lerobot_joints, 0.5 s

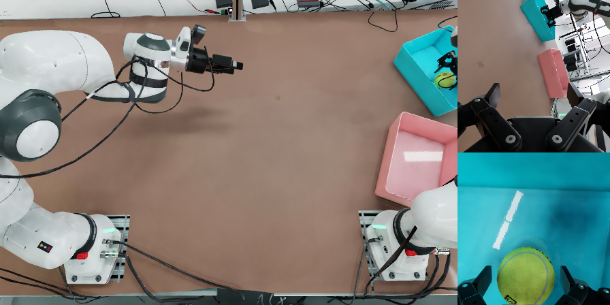R joints -14 41 -17 -98 17 136 27, 585 -842 33, 0 0 -100, -91 -41 0, 88. L joints -26 23 -6 -112 -96 128 67, 510 5 250, -1 -94 -34, -43 -31 85, 88. Camera -49 28 1024, 33 2 -95, -1 -100 -2
{"right_j1.pos": -13.8, "right_j2.pos": 41.0, "right_j3.pos": -16.6, "right_j4.pos": -97.7, "right_j5.pos": 16.7, "right_j6.pos": 136.5, "right_j7.pos": 27.1, "right_grip.pos": 99, "left_j1.pos": -26.3, "left_j2.pos": 22.9, "left_j3.pos": -5.6, "left_j4.pos": -112.4, "left_j5.pos": -96.0, "left_j6.pos": 127.7, "left_j7.pos": 67.3, "left_grip.pos": 100}

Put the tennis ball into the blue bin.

{"right_j1.pos": -11.6, "right_j2.pos": 32.6, "right_j3.pos": -19.5, "right_j4.pos": -97.5, "right_j5.pos": 13.9, "right_j6.pos": 127.9, "right_j7.pos": 28.8, "right_grip.pos": 100, "left_j1.pos": -26.3, "left_j2.pos": 22.9, "left_j3.pos": -5.6, "left_j4.pos": -112.4, "left_j5.pos": -96.0, "left_j6.pos": 127.7, "left_j7.pos": 67.3, "left_grip.pos": 100}
